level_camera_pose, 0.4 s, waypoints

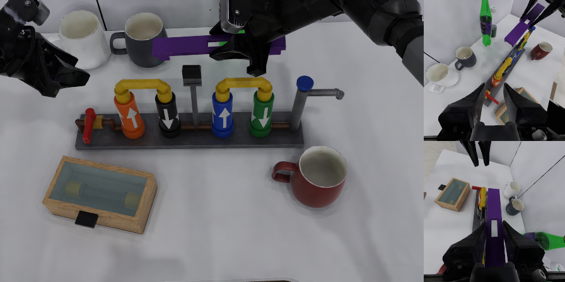R 3 488 459, -71 68 18, 0 -26 97, 30. L -219 505 424, 58 73 35, 58 -8 -81, 35. Camera 719, -1 86 51, 100 2 0
R501622365429568518500474597030 L445626356558573535558492419035

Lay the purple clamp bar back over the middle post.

R493623362424564511500482598017 L445626356558573535558492419036
